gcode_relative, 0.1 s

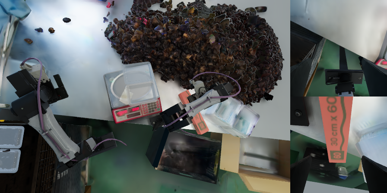R -12 -411 145, 0 2 -100, 7 -100 -2, 87. L 274 273 322, 47 1 -88, 1 -100 0, 87. Camera 12 10 1070, 16 -15 -98, -35 -93 9

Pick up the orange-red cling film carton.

T1 G91 G1 X-0.2 Y0.3 Z-2.9
